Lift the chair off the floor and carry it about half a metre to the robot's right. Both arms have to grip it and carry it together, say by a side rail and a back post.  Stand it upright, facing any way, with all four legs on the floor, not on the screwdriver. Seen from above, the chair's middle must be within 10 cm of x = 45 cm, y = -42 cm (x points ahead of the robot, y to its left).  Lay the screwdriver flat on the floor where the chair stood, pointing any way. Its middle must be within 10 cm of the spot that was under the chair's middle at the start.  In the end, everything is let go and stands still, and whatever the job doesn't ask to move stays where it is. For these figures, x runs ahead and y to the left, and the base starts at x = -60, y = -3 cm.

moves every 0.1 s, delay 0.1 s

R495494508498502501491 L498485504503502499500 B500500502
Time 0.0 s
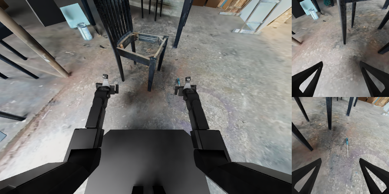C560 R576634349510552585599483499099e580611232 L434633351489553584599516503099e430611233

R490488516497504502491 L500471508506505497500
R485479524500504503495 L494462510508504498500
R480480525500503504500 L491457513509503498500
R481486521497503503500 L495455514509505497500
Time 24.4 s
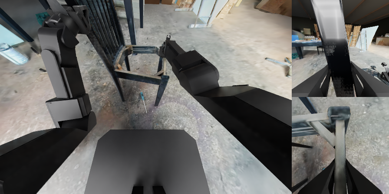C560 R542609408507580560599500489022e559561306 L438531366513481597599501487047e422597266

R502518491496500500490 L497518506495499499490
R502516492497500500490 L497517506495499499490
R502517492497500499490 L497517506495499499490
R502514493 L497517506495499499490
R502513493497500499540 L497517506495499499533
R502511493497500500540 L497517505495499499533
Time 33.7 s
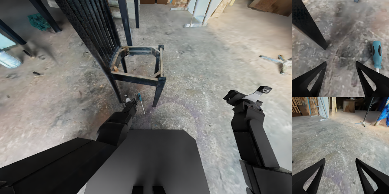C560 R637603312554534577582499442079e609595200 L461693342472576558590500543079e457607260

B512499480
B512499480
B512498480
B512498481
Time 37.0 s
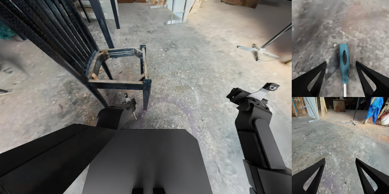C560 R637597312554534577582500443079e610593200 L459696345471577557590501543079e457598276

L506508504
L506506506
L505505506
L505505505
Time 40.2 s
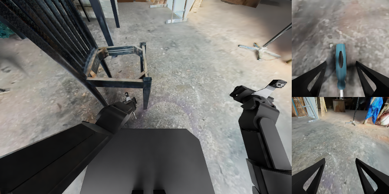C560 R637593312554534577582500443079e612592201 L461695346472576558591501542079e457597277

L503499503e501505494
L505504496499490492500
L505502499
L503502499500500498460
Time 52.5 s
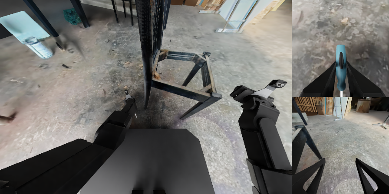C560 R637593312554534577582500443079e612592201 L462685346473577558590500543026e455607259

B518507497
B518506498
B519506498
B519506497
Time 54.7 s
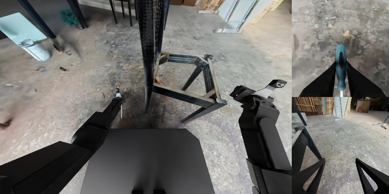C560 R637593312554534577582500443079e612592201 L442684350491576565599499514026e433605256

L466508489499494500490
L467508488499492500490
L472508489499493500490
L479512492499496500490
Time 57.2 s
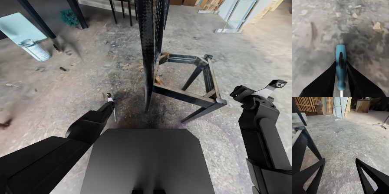C560 R637593312554534577582500443079e612592201 L422695344483577562597500526026e428601262

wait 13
L499501500500500500540
L499500500500500500540
L499499500500500500538
L501498501501500500518
L501475502
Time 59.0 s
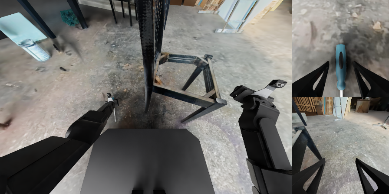C560 R637593312554534577582500443079e612592201 L422694344484577562597500526067e428602260

L501453502
L500437506505502501500
L498430509506502501500
L501451512507502501500
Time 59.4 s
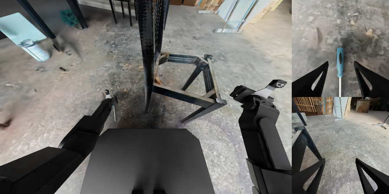C560 R637593312554534577582500443079e612592201 L423680344483579559596500528069e424605250

L502479507505502501500
L500502496
L500505495
L500505495
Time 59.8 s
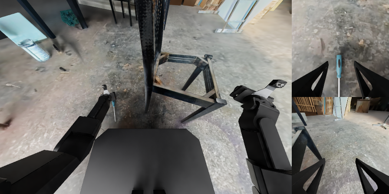C560 R637593312554534577582500443079e612592201 L423669348484576563596498526069e421605247

L500505494
L500505494
L501504496
hold
hold
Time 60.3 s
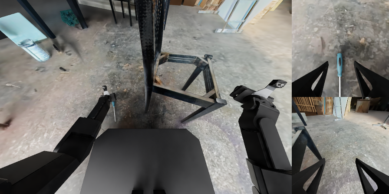C560 R637593312554534577582500443079e612592201 L423671346484576563596499526069e421605246

hold
hold
hold
hold
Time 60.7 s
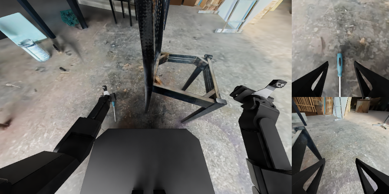C560 R637593312554534577582500443079e612592201 L423671346484576563596499526069e421605246

hold
hold
hold
hold
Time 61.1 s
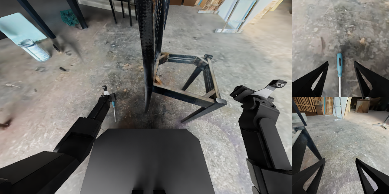C560 R637593312554534577582500443079e612592201 L423671346484576563596499526069e421605246

hold
hold
hold
hold
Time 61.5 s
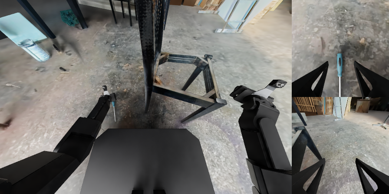C560 R637593312554534577582500443079e612592201 L423671346484576563597499526069e421605246

hold
hold
hold
hold
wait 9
done
